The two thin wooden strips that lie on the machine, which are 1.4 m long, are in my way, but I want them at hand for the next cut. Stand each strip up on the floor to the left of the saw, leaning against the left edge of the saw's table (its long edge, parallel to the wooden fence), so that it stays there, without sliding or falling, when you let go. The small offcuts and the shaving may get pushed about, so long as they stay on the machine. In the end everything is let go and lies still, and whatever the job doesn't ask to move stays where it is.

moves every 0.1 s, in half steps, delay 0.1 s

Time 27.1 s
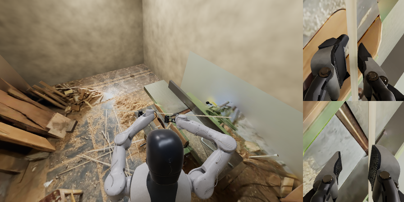C546 R571734420497571571505430571037e631679324 L500753449501573568498432573010e448714343

R558464420499492513519 L399530465489486474492
R558466426501492512519 L391534453488486468492
R550474442500494510530e555564423 L396548437489490464492
R542484454500496508520e538560439 L406556427488492462492
R532492471500496506530 L419568415488494462492
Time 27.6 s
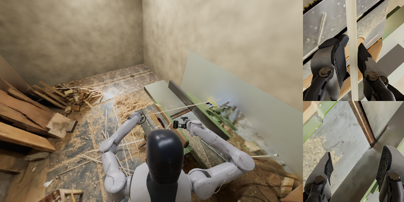C546 R582727403485570569505430572072e646689305 L475763436518577562471444578010e422723330

R526496481501498504521 L429574413491494463492
R520498489500500502530 L442586409489496466492
R517502492500500500520 L453592411489496466492
R513504495500500500523 L464600412492496467492e456532406
R510504498500500500513 L472606412492496469492e468530411
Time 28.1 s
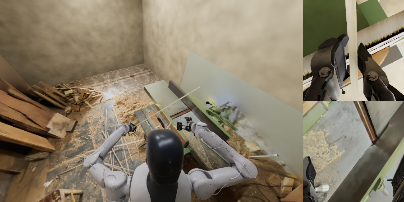C546 R587727400483570569506430572113e649695299 L462782415541570558453462580010e403730308

R508506500500500500508 L482612412493496471492
R506506500 L489614414494498475492
R506508500 L498618418494498477492
R506510500 L503622421495496479492
R506510500 L514624422495494481492
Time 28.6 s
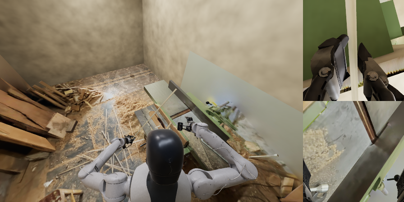C546 R588727401483569570506430571120e649696298 L462812394557558558442478579010e402739292

R506510500 L522622424494496483492
R504508501 L533622426494496485492
R504508501 L535620432497494486492e550564475
R504508499 L546618429495496487492e558566477
R504510499 L548614437495492489492
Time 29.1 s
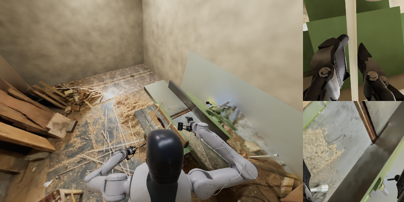C546 R589728401483569570506430571120e649696298 L469838378562552559438486577010e410750287

R504510499 L550602444496494493492
R502508500 L553594446495496495492
R502506500 L547576457496496499492
R502506500 L544564462496496499492
R502508500 L534544473
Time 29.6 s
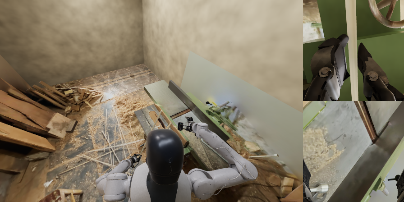C546 R589728401483570570506430571120e649696298 L481858368561551561433490574010e424761285

R502506500 L526534479
L512518489
L505508495
hold
hold
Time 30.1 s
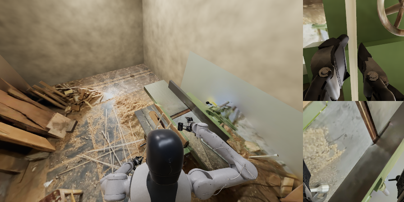C546 R589729401483570569506430572120e649697298 L484862365560551561433491574010e429764286

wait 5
L500506498
L500510498
L498512499
L498512499
L498512499
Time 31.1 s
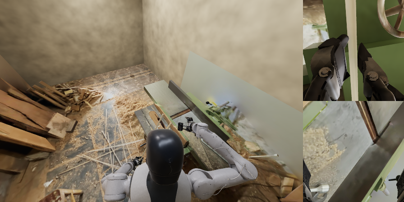C546 R589729401483570569506430572120e649697298 L484865365560551561433491574010e431765287

L500512498
L498512499
L497512497
L497512497
L498512499
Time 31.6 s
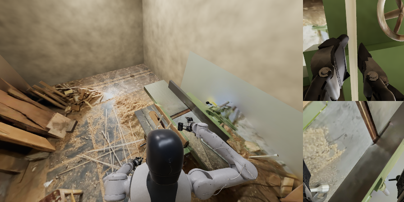C546 R589729401483570569506430572120e649697298 L483867365560551561433491574010e435766289

L498512499
L498512499
L497514495
L500500500500500500492
L500500500
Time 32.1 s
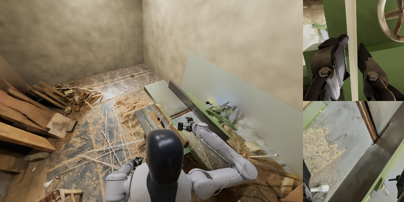C546 R589729401483570569506430572120e649697298 L484868365561550562433491574010e438766291

hold
hold
L504500501
L509500504
L509498504
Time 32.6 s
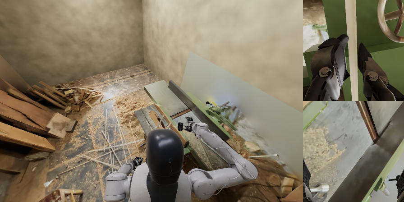C546 R589729401483570569506430572120e649697298 L484869365561550561433491574010e438766291

L503498503
hold
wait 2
L499498502500500500523
L499498502500500500523
L498500500500500500523
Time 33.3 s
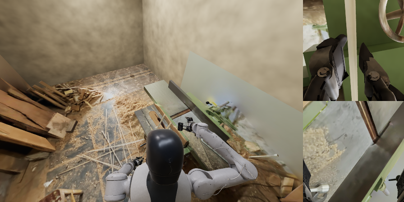C546 R589729401483570569506430572120e649697298 L485868366561550561433491574028e437766290

L498500499500500500509
L484490492500500500511
L471480482500500500508
L445466468500500502528
L430454458500500500524
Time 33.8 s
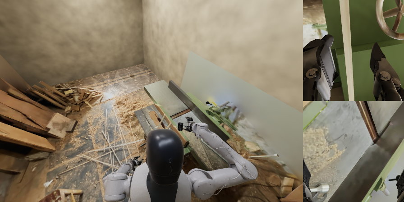C546 R589729401483570569506430572120e649697298 L479864363561550561433491574052e429763286

L421448454500500500540
L422448453498500500540
L439458463498500500540
L455470470500500500527
L481486482500500500514
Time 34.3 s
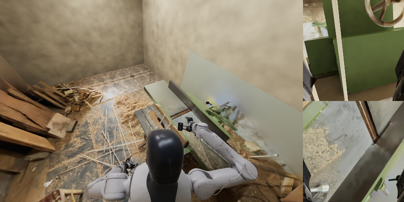C546 R589729401483570569506430572120e649697298 L462852354561550561433491574116e412754276

L494496493500500500505
L500498500
hold
hold
hold
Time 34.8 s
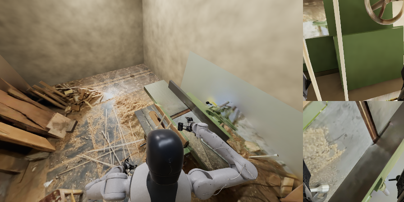C546 R589729401483570569506430572120e649697298 L462852353561550561433491574120e410753275

hold
hold
hold
hold
hold
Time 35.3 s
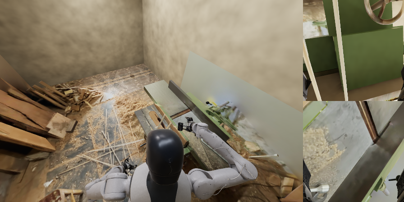C546 R589729401483570569506430572120e649697298 L461852353561550561433491574120e410753275

hold
hold
hold
hold
hold
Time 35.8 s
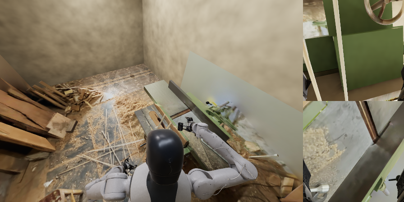C546 R589729401483570569506430572120e649697298 L461852353561550561433491574120e410753275

done
